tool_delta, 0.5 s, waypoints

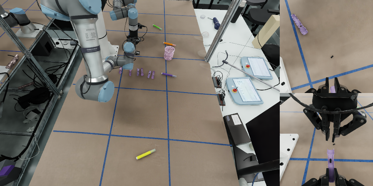R -56 923 1061, 5 76 64, 100 0 -8, 16. L -48 906 1162, 0 100 0, 92 0 -39, 17. Camera 1005, 1 83 56, 100 -1 0

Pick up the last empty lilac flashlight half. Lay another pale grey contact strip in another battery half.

R374468426504502495485 L581439508500500619499
